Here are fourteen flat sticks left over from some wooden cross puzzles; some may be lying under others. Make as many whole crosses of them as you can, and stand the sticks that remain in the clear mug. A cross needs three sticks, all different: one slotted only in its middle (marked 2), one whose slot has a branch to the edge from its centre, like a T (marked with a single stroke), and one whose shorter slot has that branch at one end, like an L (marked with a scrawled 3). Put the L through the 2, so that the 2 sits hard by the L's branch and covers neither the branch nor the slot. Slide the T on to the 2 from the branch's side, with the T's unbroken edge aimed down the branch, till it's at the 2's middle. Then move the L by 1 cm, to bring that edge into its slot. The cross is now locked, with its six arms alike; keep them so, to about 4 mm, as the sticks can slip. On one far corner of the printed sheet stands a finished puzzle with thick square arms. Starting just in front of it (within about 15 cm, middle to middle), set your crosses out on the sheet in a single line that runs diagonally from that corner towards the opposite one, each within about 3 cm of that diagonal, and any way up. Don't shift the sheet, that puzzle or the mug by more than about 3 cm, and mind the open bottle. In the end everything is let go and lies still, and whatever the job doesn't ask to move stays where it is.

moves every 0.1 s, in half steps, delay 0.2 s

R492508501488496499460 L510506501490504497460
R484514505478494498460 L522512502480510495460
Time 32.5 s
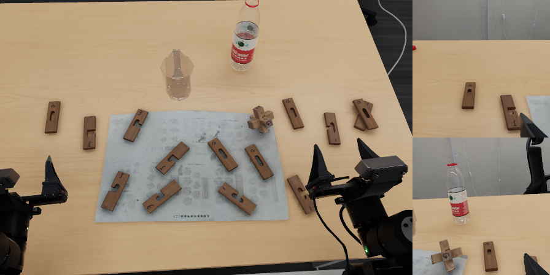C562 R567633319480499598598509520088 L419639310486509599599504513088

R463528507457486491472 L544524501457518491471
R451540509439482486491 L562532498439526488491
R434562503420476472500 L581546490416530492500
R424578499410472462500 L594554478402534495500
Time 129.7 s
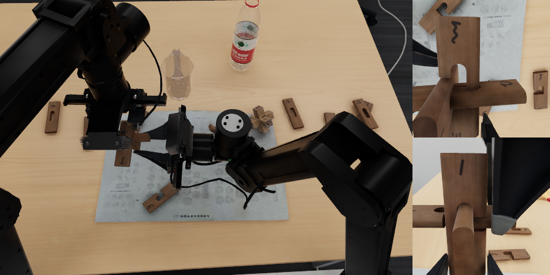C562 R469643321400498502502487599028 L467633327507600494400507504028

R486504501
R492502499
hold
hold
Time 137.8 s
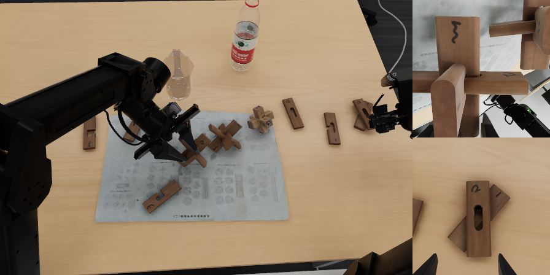C562 R609660351488585551597500523046 L498658321565568466575447538028

L500518502
L500516500
L500516502
L498522502
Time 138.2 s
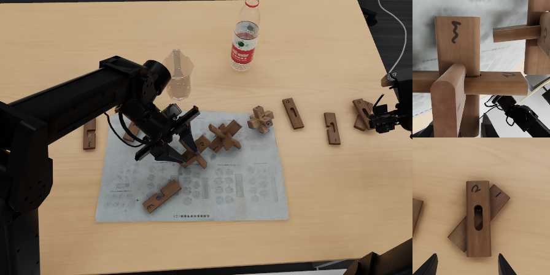C562 R609659351488585551597500523046 L499659321566567466575446538028

L496524502
L494522502
L492522501498498506490
L492522501497498508490
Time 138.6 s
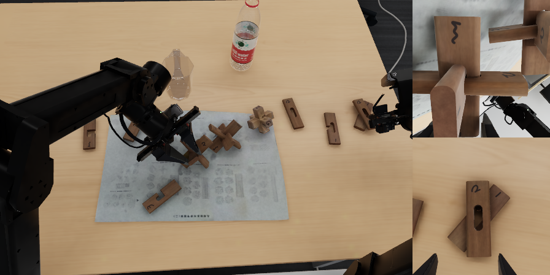C562 R609659351488585551597500523046 L499660321568565466574444538028

L492522501499498508490
L500500500500500500490
hold
hold
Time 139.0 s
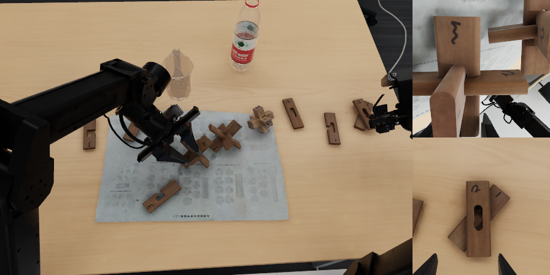C562 R609659351488585551597500523046 L500660321568564466573443538028

hold
L498500500500500502519
L498500500500500502519
L494494502500500500516
L490488501
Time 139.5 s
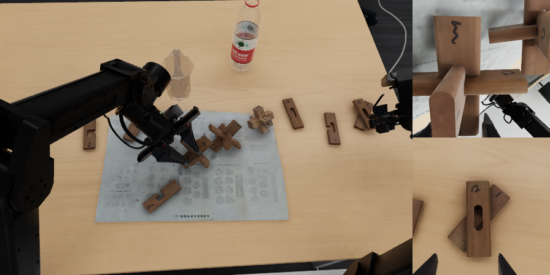C562 R609659351488585551597500523046 L499660321568565466573444538044

L478472502498498500500
L470458504498498502500
L468448498491488513500
L469450488484480525500
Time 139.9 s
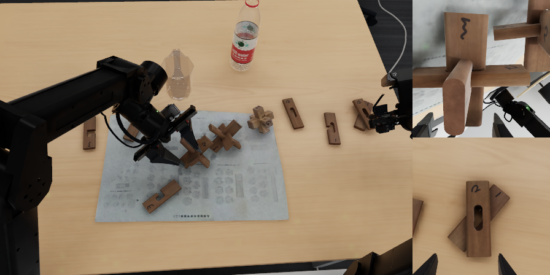C562 R609659351488585551597500523046 L496657322568565465573445540045

L478460476473462542500
L486470471466446556500
L492476467466430562500
L492480469467420564500
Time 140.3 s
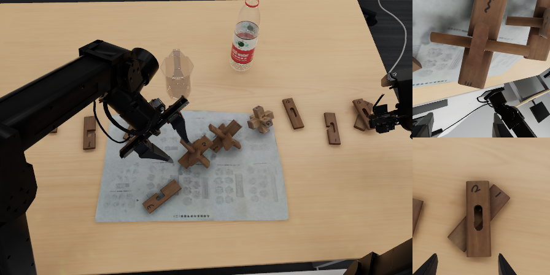C562 R609659351488585551597500523046 L492649319558575468574469560045

L490492477471410564500
L487504481473406564500
L485524485478402563500
L483536487482400563500
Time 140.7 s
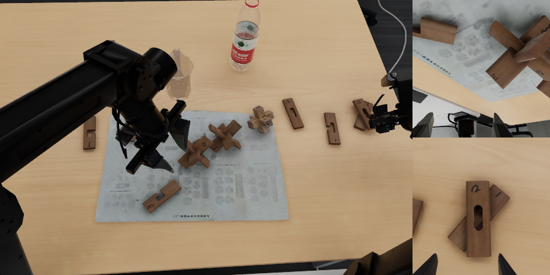C562 R609659351488585551597500523046 L492648314537590478539506592045

L483546489488398563500
L481552491494398564500
L480548493502408554500
L480538495509418547500
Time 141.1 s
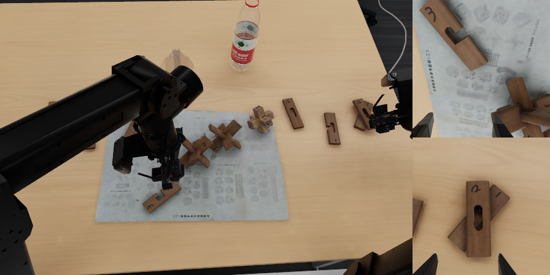C562 R609659351488585551597500523046 L490655311514598484485518597045

L486524497512438535500
L488518497510456525500
L490506499505476514500
L492502499502488506500
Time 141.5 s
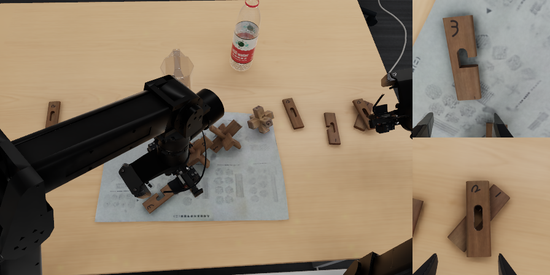C562 R609659351488585551597500523046 L488662310492599491439502579045

L496500500
L496500500
L496500500
L496500500
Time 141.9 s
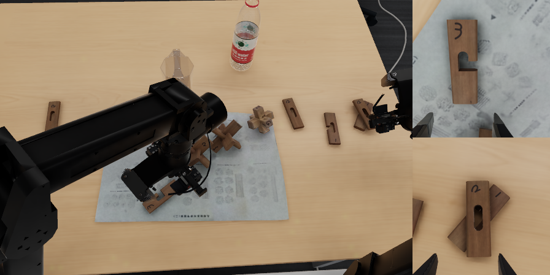C562 R609659351488585551597500523046 L488662311491599491435501576045

L496500500
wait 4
R504520504500498500500 L502518500
R505536508 L504532500
R505534508 L506528502
R503530508500496502500 L510524503
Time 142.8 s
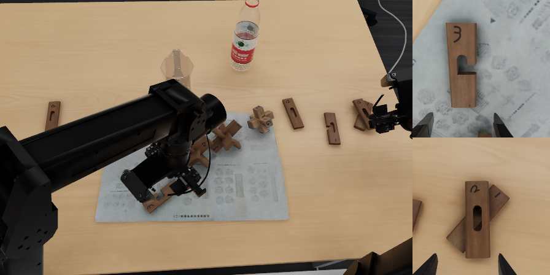C562 R610661351488585551597500524046 L487664310489599491435500576045

R503526510 L510522503
R501528508 L508524501
R501520508 L508520501
R500516506 L508514501
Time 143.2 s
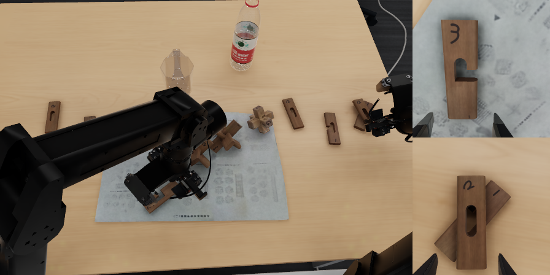C562 R611667352487586550597500525046 L488668310489599491435500576045

R498518502 L506514500
R496518500 L504516500
R496520500 L504518502
R496520500 L504518502
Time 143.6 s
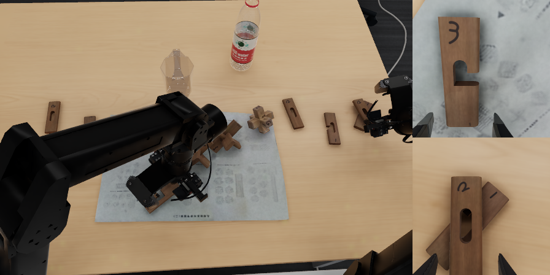C562 R611669353487585550597500525046 L488671310490599491435500576045

R496514502 L504510502
R496508502 L504504502
R496504500 L504502502
R496504500 L504502502
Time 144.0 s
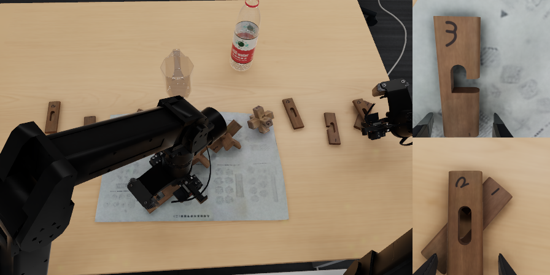C562 R611672353487586550597500525046 L488673310489599491435500576045

R496504500 L504502502
R496502500
hold
hold
